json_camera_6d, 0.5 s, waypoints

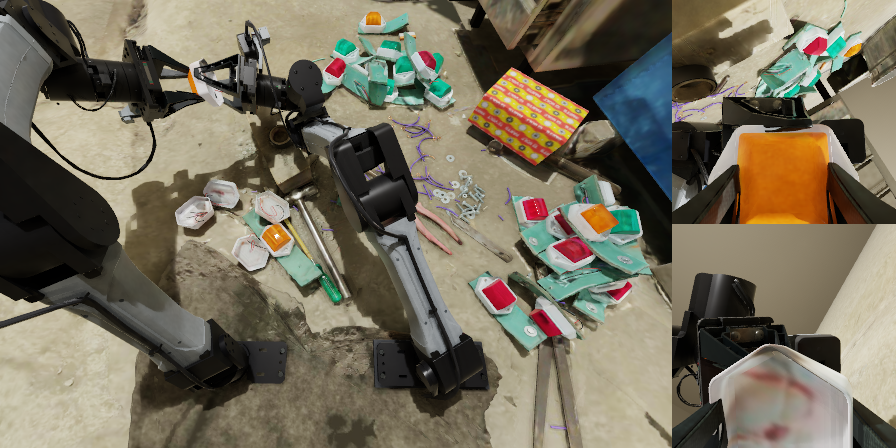R -237 -262 477, -96 -4 -27, -27 -6 96, 56. L -259 -249 472, 69 -29 66, -26 -96 -14, 42. Camera 563, 1 -37 -93
{"right": {"position": [-0.237, -0.262, 0.477], "rotation": [0.056, -0.997, -0.050, -0.268, -0.063, 0.961], "gripper": 0.056}, "left": {"position": [-0.259, -0.249, 0.472], "rotation": [-0.675, 0.073, 0.734, -0.258, -0.956, -0.143], "gripper": 0.042}}

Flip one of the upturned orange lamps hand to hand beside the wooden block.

{"right": {"position": [-0.237, -0.262, 0.477], "rotation": [0.056, -0.997, -0.050, -0.268, -0.063, 0.961], "gripper": 0.081}, "left": {"position": [-0.260, -0.247, 0.475], "rotation": [-0.689, 0.079, 0.721, -0.255, -0.957, -0.140], "gripper": 0.000}}
